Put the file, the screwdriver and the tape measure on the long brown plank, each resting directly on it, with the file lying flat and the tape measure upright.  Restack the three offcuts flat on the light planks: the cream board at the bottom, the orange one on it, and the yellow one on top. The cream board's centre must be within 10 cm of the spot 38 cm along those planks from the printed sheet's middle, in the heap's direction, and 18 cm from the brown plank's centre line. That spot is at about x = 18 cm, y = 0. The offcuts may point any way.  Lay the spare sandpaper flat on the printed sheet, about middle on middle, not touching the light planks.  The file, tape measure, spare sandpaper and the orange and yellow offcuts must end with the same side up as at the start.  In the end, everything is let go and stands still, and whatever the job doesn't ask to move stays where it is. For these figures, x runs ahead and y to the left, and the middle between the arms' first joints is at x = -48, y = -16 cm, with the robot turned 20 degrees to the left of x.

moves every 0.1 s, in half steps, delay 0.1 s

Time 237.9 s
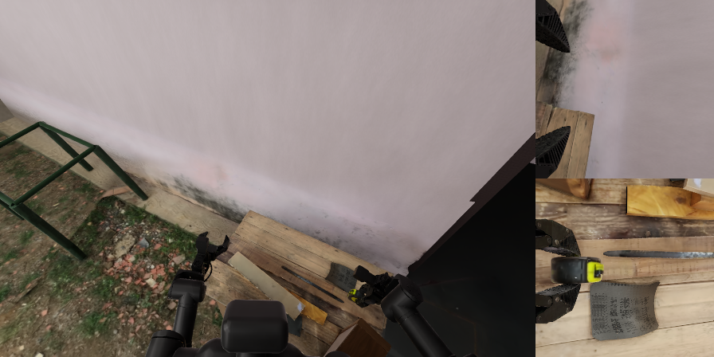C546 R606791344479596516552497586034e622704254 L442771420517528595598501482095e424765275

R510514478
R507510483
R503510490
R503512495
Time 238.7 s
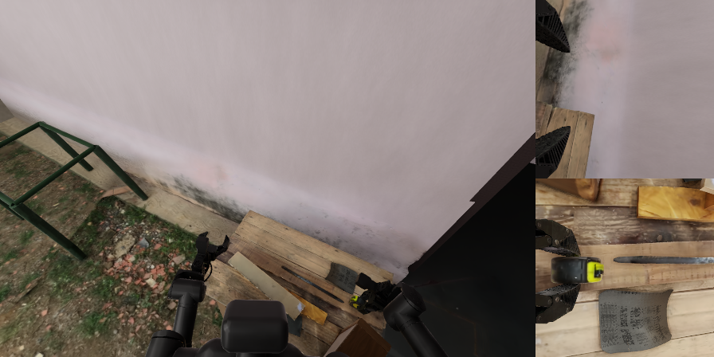C546 R608796340479596516552497585034e621706250 L442771420517528595598501482095e424765275

R500504500501500498522
R498502499500500500520
R499502497498500499510
R499502497
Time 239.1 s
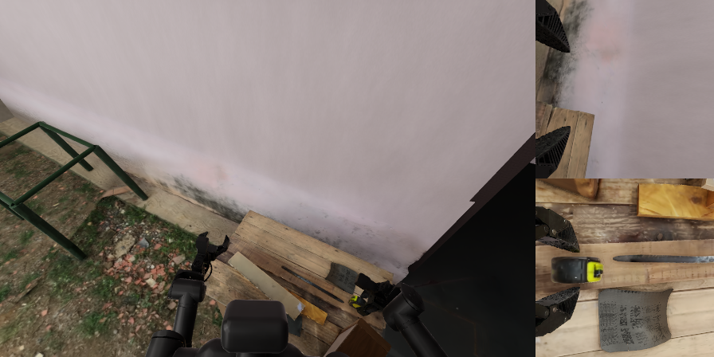C546 R608796341479596517552496586051e621706250 L442771420517528595598501482095e424765275

hold
hold
hold
R502486496500500500540
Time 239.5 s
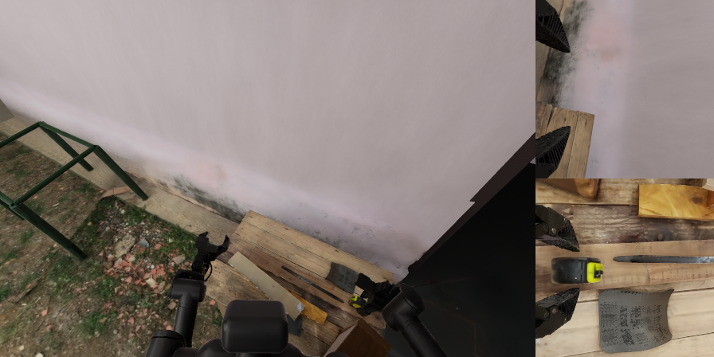C546 R608797340480596517552496586053e621706250 L442771420517528595598501482095e424765275

R503472495500500500540
R506444497502500501534
R507424495500500500517
R481426510502502501506
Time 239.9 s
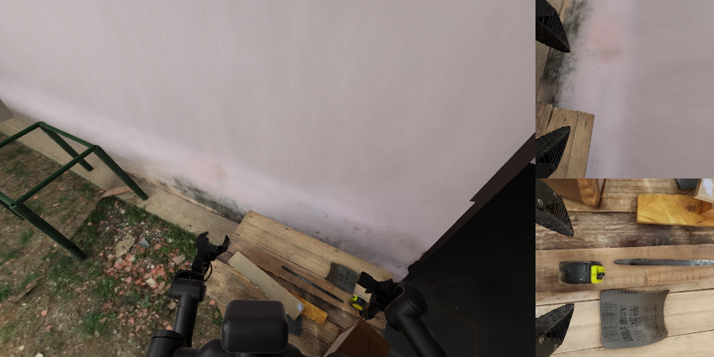C546 R609789339479597516551497586092e621706248 L442771420517528595598501482095e424765275

R449440522503502504500
R431460526503500504500
R432474529504500502500
R429484525503500504500
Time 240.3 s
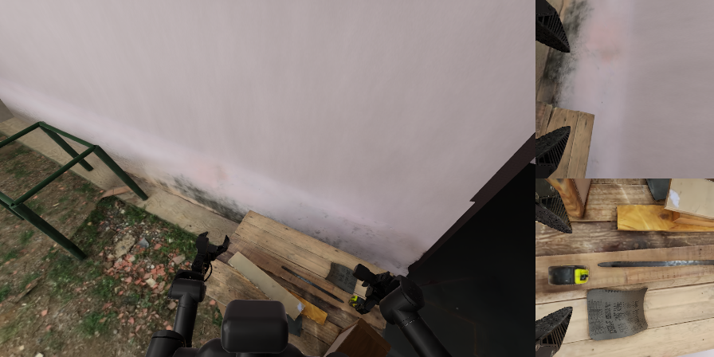C546 R599779342477596517554498584095e622704251 L442771420517528595598501482095e424765275

R454488518
R455490519501500503500
R439494519502502505500
R431490521503500504500
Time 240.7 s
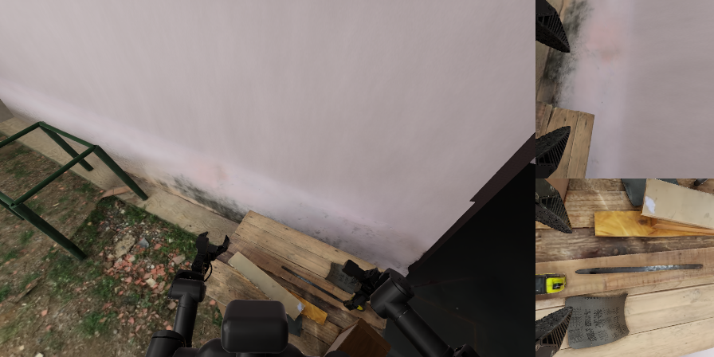C546 R587778345474595518555499583095e623701258 L442771420517528595598501482095e424765275

R457490515
R459490516504500502500
R441496516503504506500
R433496518502502505500e498424558
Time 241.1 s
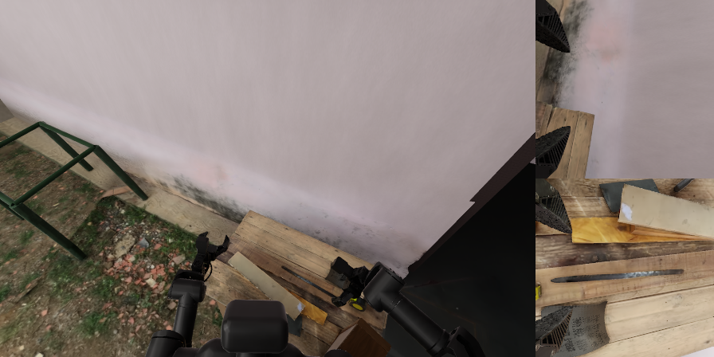C546 R575777348470594520556501583095e624694266 L442771420517528595598501482095e424765275

R464496515
R462504507500500500500
R441506508502504505500
R431502512502502505500
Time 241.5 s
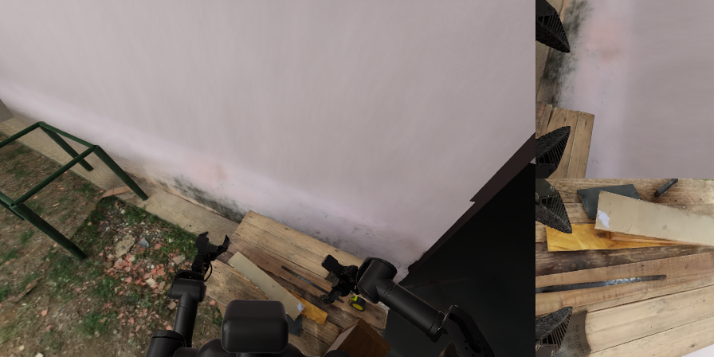C546 R564777351468592522558501581095e623684275 L442771420517528595598501482095e424765275

R459504507
R459504507501500503500
R441504511501504507500
R429506509501504507500
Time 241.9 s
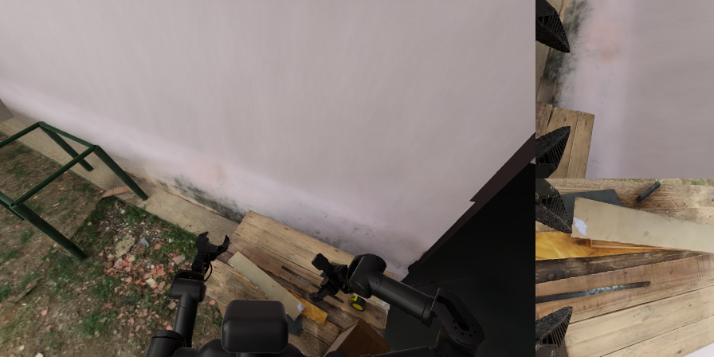C546 R552777353464590523560503580095e621677283 L442771420517528595598501482095e424765275

R456506505
R455506503499500502500
R439506507500502504500
R427508508502500505500
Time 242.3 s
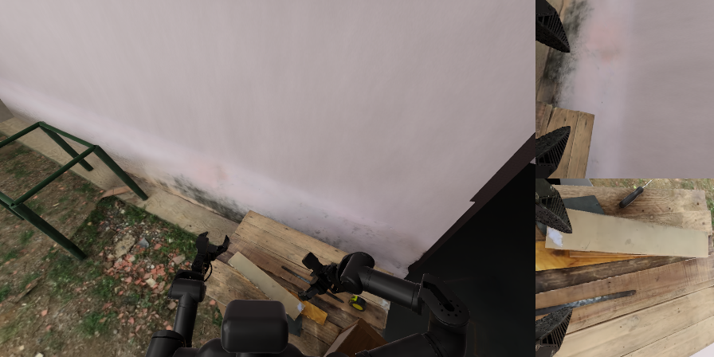C546 R541778354462589525562505579095e617674292 L442771420517528595598501482095e424765275

R454508504
R452510503501500503500
R438510509
R426514505500500504500
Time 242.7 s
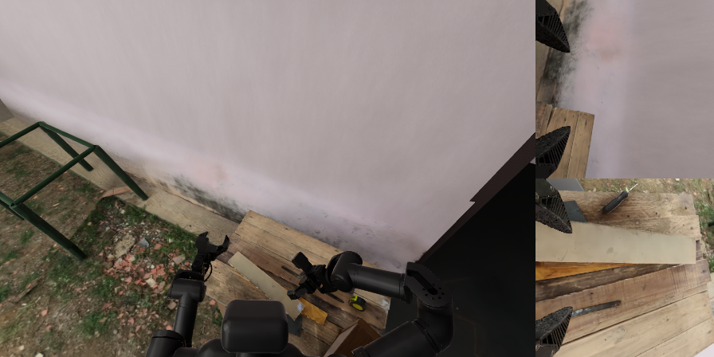C546 R529780356459588526563506578095e612673301 L442771420517528595598501482095e424765275

R451510505
R461514504
R458514509502502501500
R456514505
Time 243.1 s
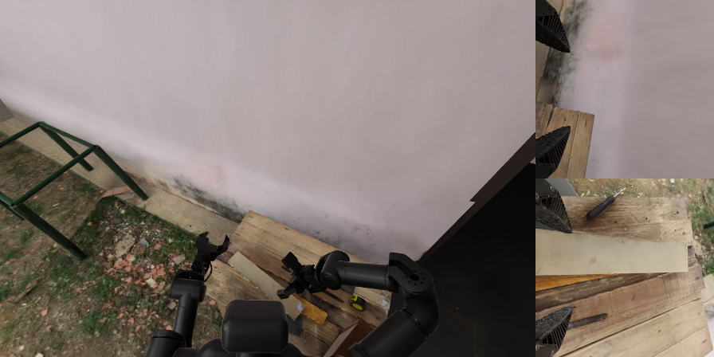C546 R519782357458587527563507577095e606673310 L442771420517528595598501482095e424765275

R467512502
R472508505
R477506505501500503500
R486502504
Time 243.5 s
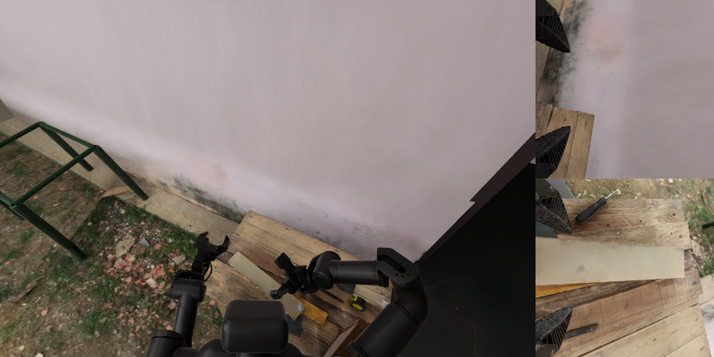C546 R513784358458586527563507577095e602675315 L442771420517528595598501482095e424765275

R492504502
R490504506
R487506507
R487506507
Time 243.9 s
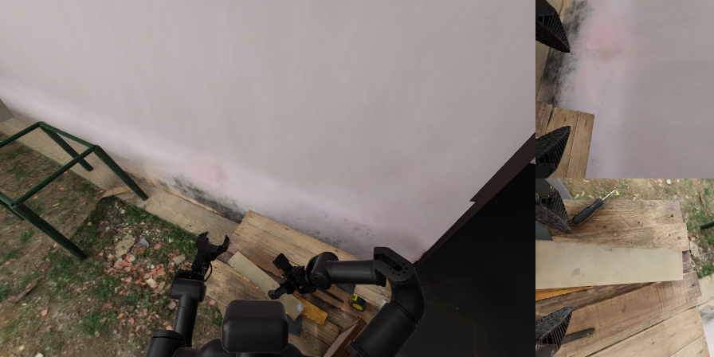C546 R511785358457586527563507577095e600676317 L442771420517528595598501482095e424765275

R485506506
R491504504
R495500504
R498498504
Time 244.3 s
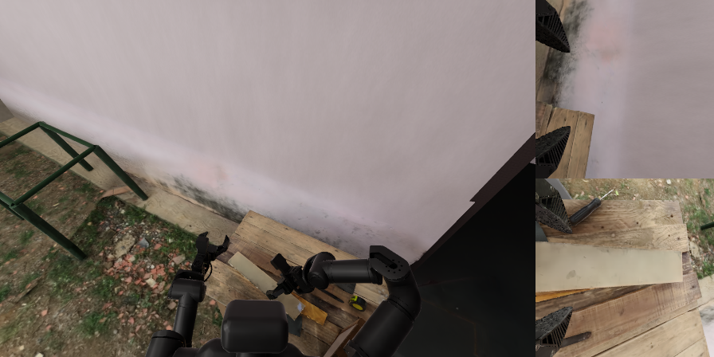C546 R509787358457586527563508577095e598677319 L442771420517528595598501482095e424765275

R498498504
R498498504
R498498504
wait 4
R486518504
R477532505
R479534500
R487530499
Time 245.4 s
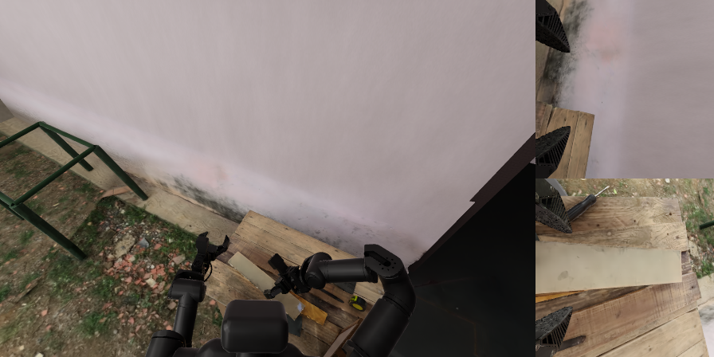C546 R506790360457586527563507577095e596679321 L442771420517528595598501482095e424765275

R489526503
R492524502
R493520501
R496512500
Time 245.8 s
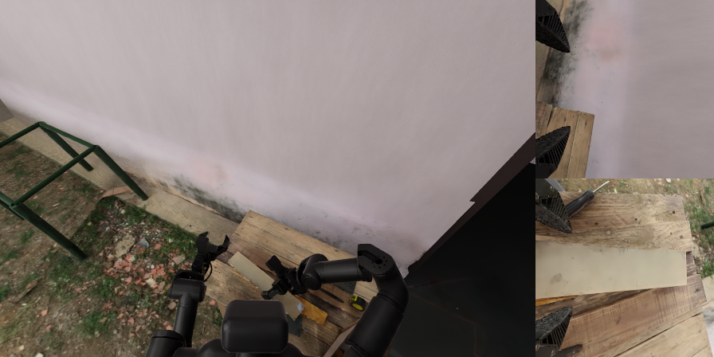C546 R504795360457586527563507577095e593682324 L442771420517528595598501482095e424765275

R497512501
R496512503
R497514501
R497514501
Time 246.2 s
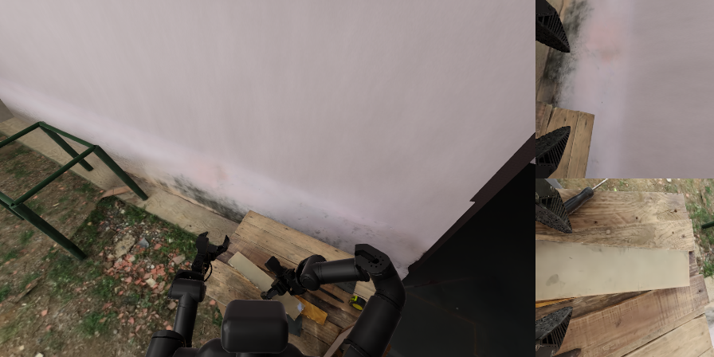C546 R503797360457586527563508577095e592684325 L442771420517528595598501482095e424765275

R500510500498500499460
R501506498498500499460
R501502498500500500460
R501502498500498500460
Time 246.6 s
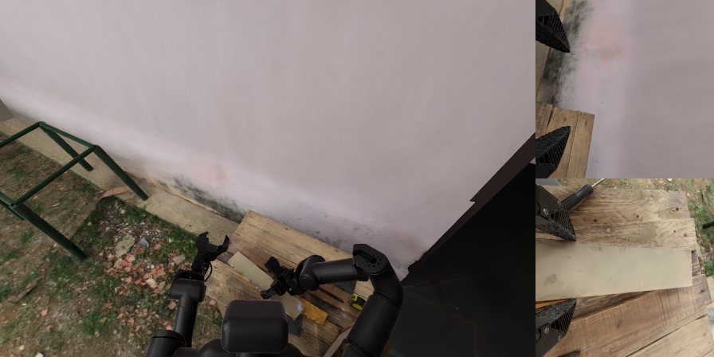C546 R503799361457586527563508577078e591684325 L442771420517528595598501482095e424765275

R501498498500500500460
R501498498500500500460
R501498498500500500460
hold
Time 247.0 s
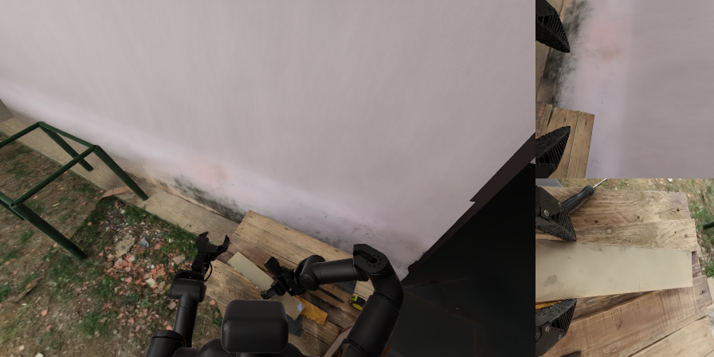C546 R503798360457586526563508577078e591684325 L442771420517528595598501482095e424765275

hold
R500482500
R500468500
R503458511
R505456519
R503470515
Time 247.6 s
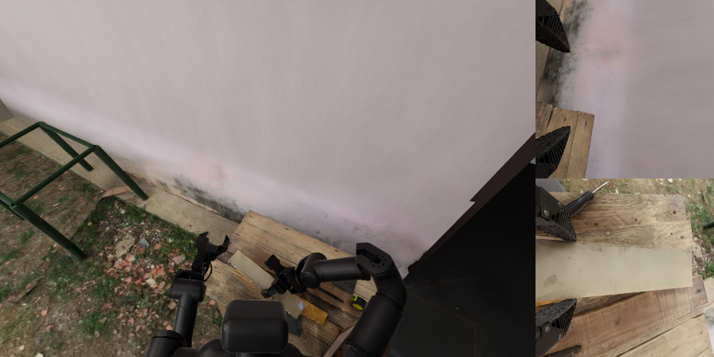C546 R504793361457587526563508577078e592681324 L442771420517528595598501482095e424765275

R498486508
hold
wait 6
R507494513
R513492526
